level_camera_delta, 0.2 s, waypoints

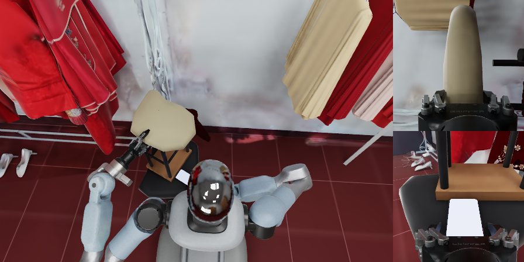R -47 1351 443, -73 52 45, 52 0 86, 88. L -207 898 513, 61 -6 79, 4 100 5, 65. Camera 1817, 0 86 50, 100 0 0

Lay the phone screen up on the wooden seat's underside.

R498501501500500500501 L501507500501500500459
